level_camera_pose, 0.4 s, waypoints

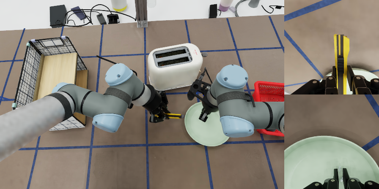R 222 766 264, -1 100 0, 55 1 84, 11. L 58 714 244, 48 87 -15, 30 0 95, 20. Camera 799, -5 90 43, 100 6 0
R555691316499600500555501584011 L514678311548587485530500595020

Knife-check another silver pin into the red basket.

R555695316499600500553501585011 L514678311548587485530500595000
